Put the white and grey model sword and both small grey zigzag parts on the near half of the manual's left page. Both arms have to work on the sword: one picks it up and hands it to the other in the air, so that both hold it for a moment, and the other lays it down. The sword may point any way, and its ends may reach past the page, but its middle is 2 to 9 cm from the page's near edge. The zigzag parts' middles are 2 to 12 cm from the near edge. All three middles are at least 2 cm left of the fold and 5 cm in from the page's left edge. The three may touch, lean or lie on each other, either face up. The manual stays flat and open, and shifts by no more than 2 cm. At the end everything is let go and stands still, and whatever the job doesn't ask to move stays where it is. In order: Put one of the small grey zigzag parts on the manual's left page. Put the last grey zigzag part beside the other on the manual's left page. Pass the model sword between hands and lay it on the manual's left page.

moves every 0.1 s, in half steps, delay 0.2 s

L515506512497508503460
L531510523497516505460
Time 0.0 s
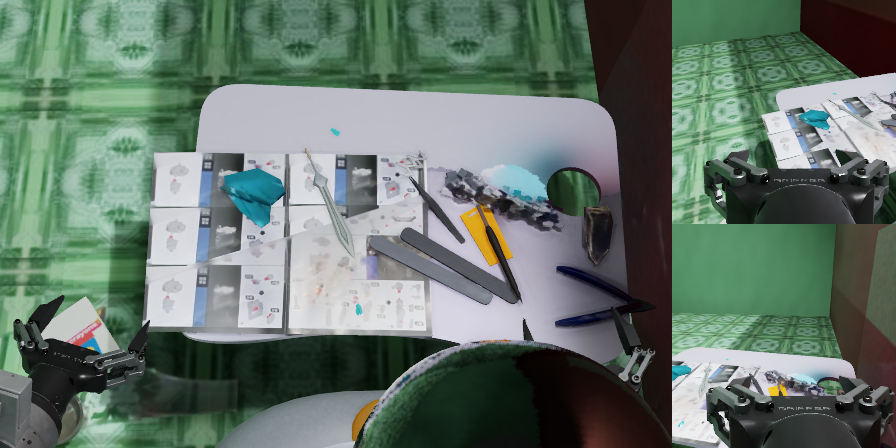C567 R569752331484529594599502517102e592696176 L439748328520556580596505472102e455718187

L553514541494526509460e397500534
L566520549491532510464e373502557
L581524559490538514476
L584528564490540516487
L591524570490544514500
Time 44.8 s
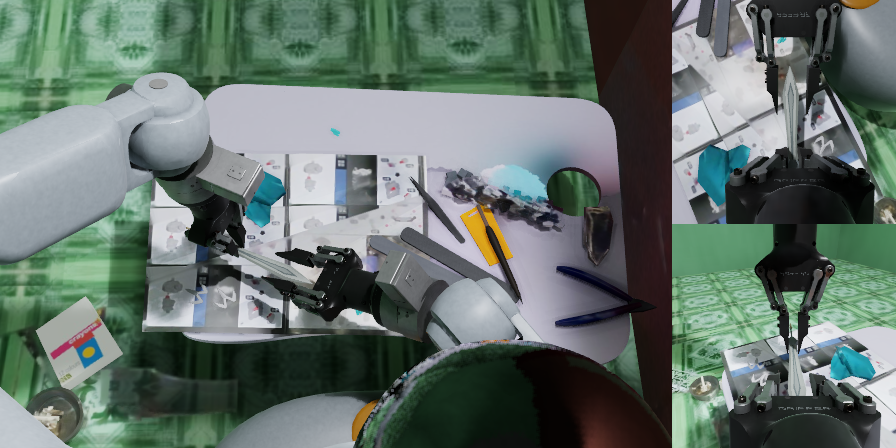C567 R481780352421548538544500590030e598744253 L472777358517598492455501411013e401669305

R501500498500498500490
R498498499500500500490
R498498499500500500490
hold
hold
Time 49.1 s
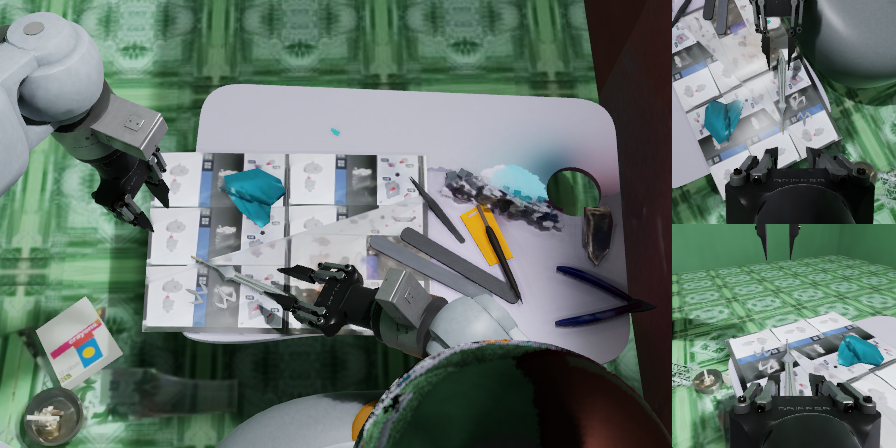C567 R482783349421548538544501590033e602743252 L449755360517598492455501411035e392660291

R502486507
hold
hold
hold
hold
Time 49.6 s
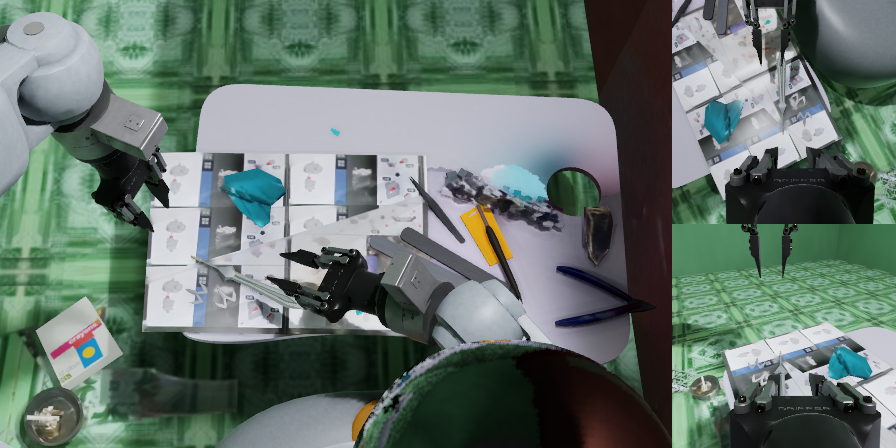C567 R483778351421548539544500590033e603743254 L449755360517598492455501411035e392660291

hold
hold
hold
hold
hold
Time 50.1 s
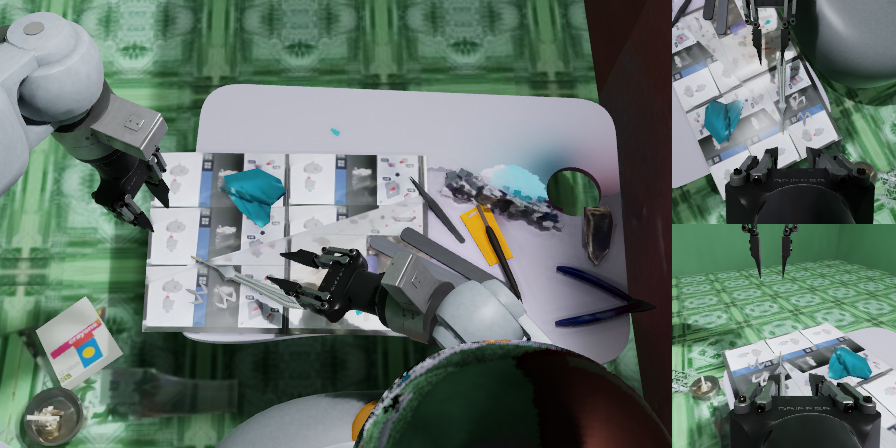C567 R483778351421548539544500590033e603743254 L449755360517598492455501411035e392660291

hold
hold
hold
hold
hold
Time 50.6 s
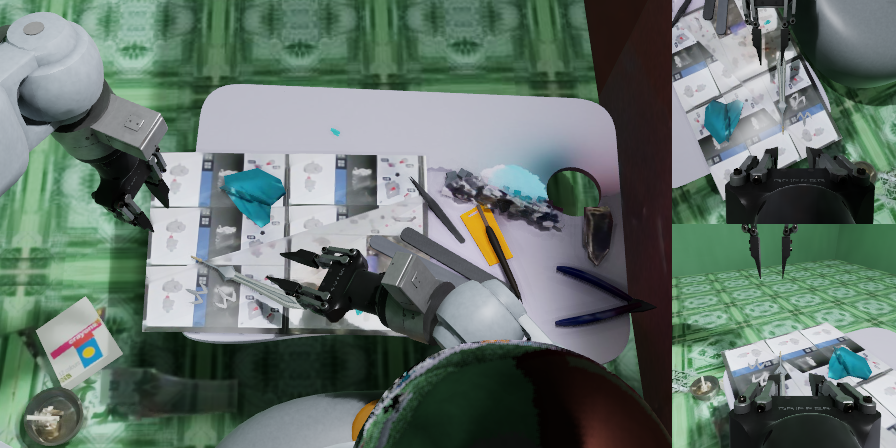C567 R483778351421548539544500590033e603743254 L449755360517598492455501411035e392660291

done
